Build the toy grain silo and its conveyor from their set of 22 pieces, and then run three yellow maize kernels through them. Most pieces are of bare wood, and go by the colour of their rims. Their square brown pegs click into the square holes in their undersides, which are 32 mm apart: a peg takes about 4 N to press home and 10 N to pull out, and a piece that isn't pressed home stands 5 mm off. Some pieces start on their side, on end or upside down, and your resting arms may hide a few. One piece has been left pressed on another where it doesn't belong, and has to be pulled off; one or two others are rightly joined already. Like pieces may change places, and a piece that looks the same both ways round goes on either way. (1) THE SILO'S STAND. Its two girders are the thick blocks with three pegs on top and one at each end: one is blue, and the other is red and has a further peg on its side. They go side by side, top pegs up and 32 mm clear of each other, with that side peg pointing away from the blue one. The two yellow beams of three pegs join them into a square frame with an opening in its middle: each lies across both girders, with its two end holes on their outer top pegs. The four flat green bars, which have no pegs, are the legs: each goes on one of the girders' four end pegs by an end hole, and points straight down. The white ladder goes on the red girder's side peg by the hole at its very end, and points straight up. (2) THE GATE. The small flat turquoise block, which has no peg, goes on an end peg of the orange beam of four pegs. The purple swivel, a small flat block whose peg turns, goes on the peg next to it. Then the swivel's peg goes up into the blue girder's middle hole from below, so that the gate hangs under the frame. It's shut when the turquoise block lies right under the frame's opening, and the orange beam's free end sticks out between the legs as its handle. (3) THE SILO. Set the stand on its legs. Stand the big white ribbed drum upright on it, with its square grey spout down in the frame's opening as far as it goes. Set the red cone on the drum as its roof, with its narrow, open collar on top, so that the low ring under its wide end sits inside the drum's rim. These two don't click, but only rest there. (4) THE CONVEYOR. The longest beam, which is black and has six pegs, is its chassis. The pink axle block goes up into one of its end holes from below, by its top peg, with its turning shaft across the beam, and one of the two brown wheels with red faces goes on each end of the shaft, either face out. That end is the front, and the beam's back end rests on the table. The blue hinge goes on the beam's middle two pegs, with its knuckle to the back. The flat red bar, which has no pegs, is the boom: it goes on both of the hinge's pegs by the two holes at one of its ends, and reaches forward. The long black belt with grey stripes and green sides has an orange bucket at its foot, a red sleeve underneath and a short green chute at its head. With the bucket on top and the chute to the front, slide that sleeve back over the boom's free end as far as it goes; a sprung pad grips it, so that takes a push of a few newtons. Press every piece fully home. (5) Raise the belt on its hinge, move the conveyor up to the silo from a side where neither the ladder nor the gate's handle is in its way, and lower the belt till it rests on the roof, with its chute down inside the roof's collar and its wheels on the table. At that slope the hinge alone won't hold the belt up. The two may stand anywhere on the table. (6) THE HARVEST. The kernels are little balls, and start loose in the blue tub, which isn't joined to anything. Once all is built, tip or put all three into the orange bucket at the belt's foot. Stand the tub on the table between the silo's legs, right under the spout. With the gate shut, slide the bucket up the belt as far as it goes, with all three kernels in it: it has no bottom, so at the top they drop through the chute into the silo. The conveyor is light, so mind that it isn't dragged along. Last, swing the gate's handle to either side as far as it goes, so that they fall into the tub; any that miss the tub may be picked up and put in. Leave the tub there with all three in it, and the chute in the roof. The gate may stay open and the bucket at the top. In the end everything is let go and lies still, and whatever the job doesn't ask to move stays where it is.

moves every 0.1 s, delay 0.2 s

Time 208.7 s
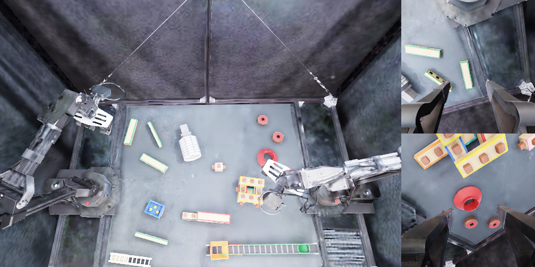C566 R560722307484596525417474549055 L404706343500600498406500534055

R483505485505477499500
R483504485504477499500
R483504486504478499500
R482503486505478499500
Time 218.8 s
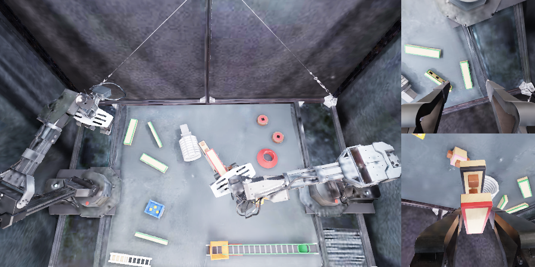C566 R514717309478588542413501451030 L404706343500600498406500534055

R499515532501523501490
R498521531501522502490
R498515521501514502490
R498515517501511502490
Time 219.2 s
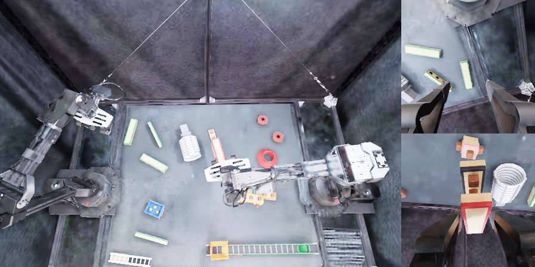C566 R514722322492588547402502480030 L404706343500600498406500534055

R497516513501510502490
R497517513501510501490
R498515513501509501490
R497509510501506502490
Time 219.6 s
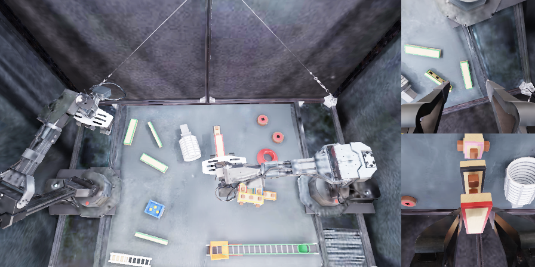C566 R515729327499588548400502494030 L404706343500600498406500534055

R496506506501503502490
R496506503
R497506502
R498506502
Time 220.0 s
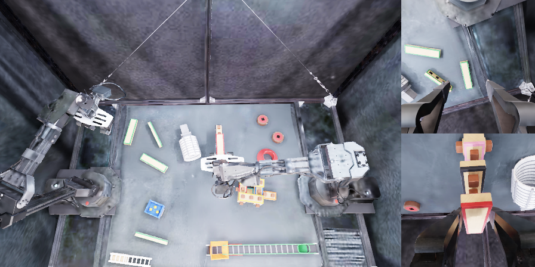C566 R514733330502588548400502500030 L404706343500600498406500534055

R500508502
R501509502
R501508502
R500505502
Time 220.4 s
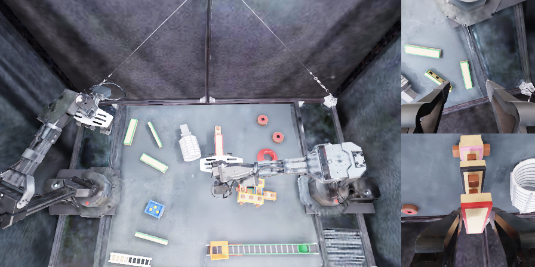C566 R514736330501588548400501500030 L404706343500600498406500534055

R500501502
R501500502
R501501502
R500500502
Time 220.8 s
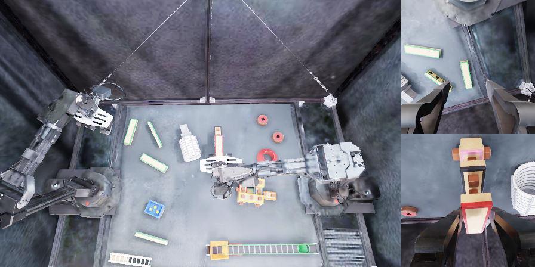C566 R514737330501588548400501500030 L404706343500600498406500534055

hold
hold
hold
hold
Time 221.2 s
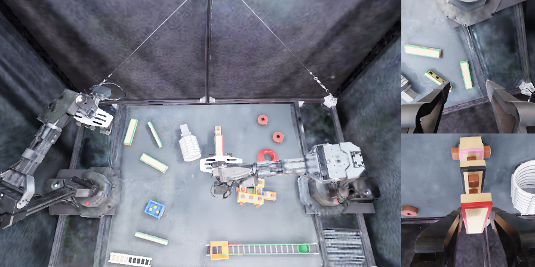C566 R514737330501587549400501501030 L404706343500600498406500534055

R500502501
R501505501500500502490
R500503501
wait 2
R500498500
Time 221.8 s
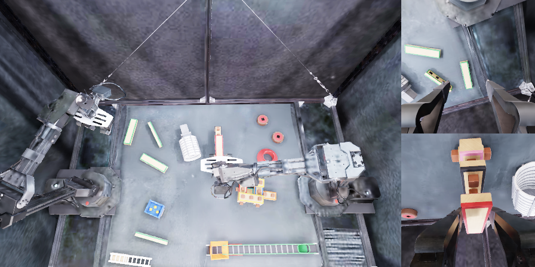C566 R514739331500587549400499501030 L404706343500600498406500534055

R500498500
R500498500
R500497500
R500497500
R499498500
R499497500
R499498500
R499498500
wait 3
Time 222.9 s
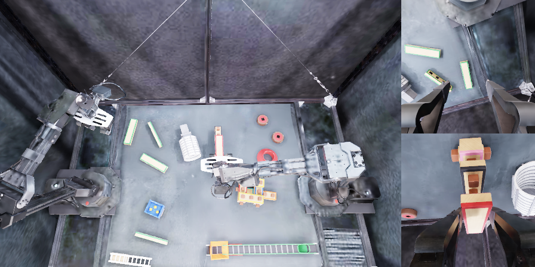C566 R514738331499587549400499501030 L404706343500600498406500534055

R500500500
R499501501
R500503500
R500503501
R501505501
R501506501
R501506500
R501505500
R502505500
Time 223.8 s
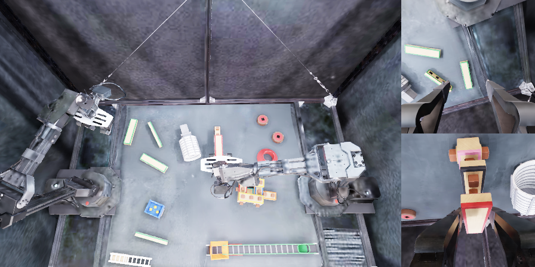C566 R513739331498587549400498501030 L404706343500600498406500534055

R502505500
R502505500
R502505501
R502504500
R501503500
R500503499
R500502500
hold
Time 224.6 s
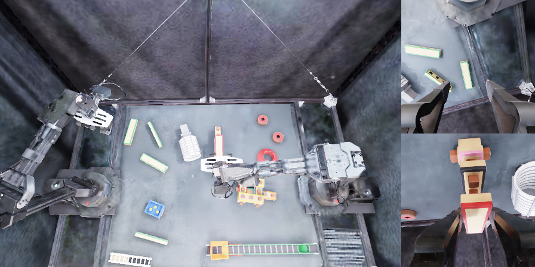C566 R514739331499587549400498501030 L404706343500600498406500534055

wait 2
R501502499
R501501498
R502502498
R503501498
R504502497
R504501497
R501499497
R500497497
R499496497
R500496498
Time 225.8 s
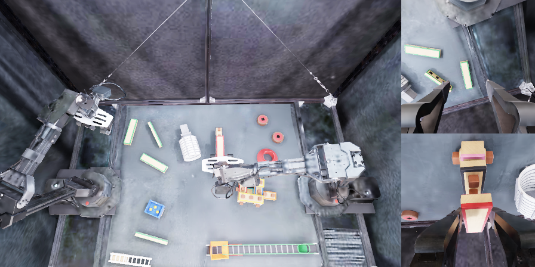C566 R515740331500587549400499501030 L404706343500600498406500534055

R500496498
R500497498
R500497498
R499497498
R499497499
R499498499
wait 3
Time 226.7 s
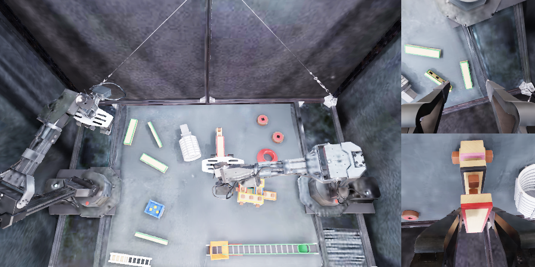C566 R515740331500587549400499501030 L404706343500600498406500534055

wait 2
R501501500502500500490
R502503499505500500490
R503505498505500500490
R503507498503499499490
R503509499
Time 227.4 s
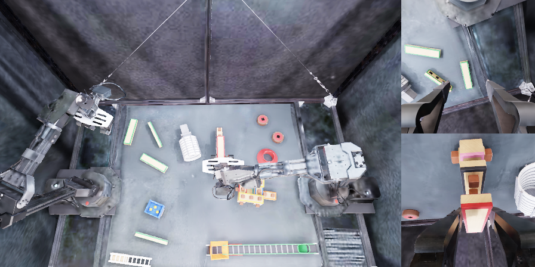C566 R515740330499586551400498502030 L404706343500600498406500534055

R502510501
R504513501
R504514500
R504515500
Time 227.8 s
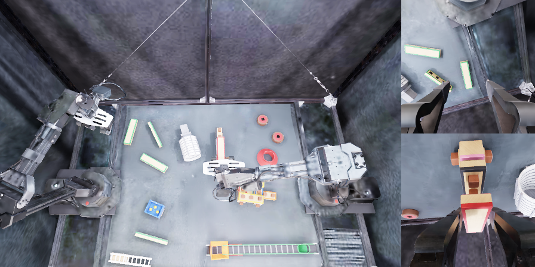C566 R516741330498585553400497501030 L404706343500600498406500534055

R505517500
R505519500
R505520499
R505521498
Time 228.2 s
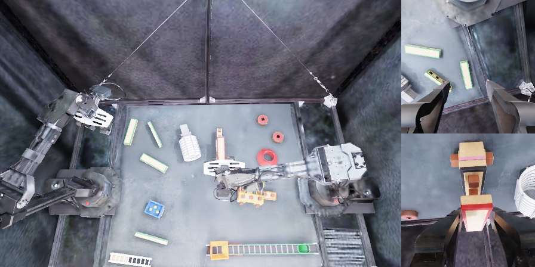C566 R516742330497584554400497500030 L404706343500600498406500534055

R500500500500500500490
R500500500
R502503500
R501504499
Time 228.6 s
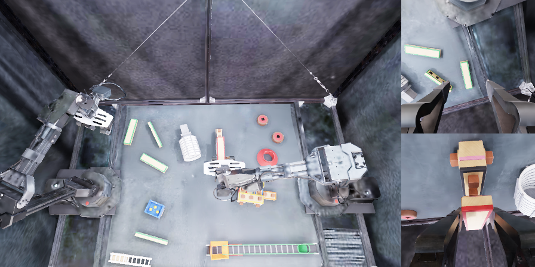C566 R516742330496584555400496500030 L404706343500600498406500534055

R502505498503500499490
R504506496507500498490
R504509497506500498490
R504513498504499497490
R504515500
R505518501500500497490
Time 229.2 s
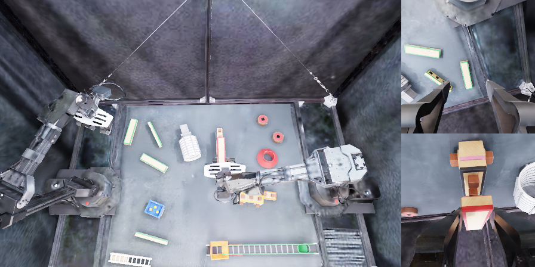C566 R516741329496581559400495500030 L404706343500600498406500534055

R506521500499501497490
R506522500499501497490
R507524498499501497490
R507525498498501497490
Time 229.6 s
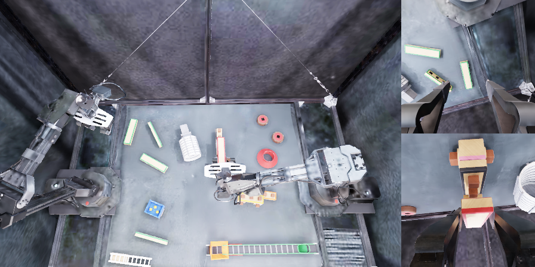C566 R516742330495579561400494499030 L404706343500600498406500534055

R508528497498501496490
R509530497497501496490
R510532496497501496490
R500500500500500500490
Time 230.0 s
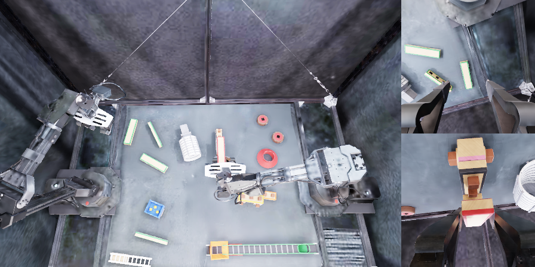C566 R516742331493578562400493499030 L404706343500600498406500534055

R500500500
R502504499
R501505500
R501505500
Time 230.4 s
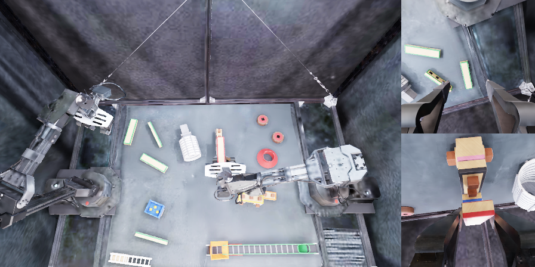C566 R516742331492578562400492498030 L404706343500600498406500534055

R500490499498500499490
R500476497496500499490
R498479494490500499490
R495488492485501499490
R496500496489501500490
